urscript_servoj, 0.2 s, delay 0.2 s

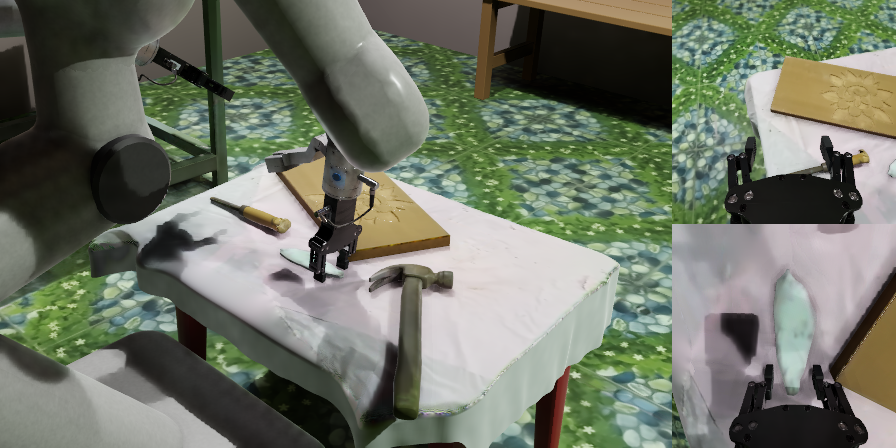R joints 24 21 -65 -70 -27 36 54, 319 -81 13, 0 14 -99, 100 5 0, 42. L joints 36 18 2 -121 -12 30 0, 355 237 206, 80 -11 -60, -14 -99 -1, 69. Camera -418 -835 657, 62 62 -48, 71 -70 1
servoj([0.4261, 0.3585, -1.1316, -1.2301, -0.4711, 0.6290, 0.9479]) # right
rq_move(101) # right
servoj([0.6332, 0.3069, 0.0262, -2.1040, -0.2100, 0.5267, 0.0008]) # left
rq_move(0) # left

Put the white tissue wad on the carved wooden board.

servoj([0.4244, 0.3576, -1.1318, -1.2279, -0.4697, 0.6278, 0.9437]) # right
rq_move(125) # right
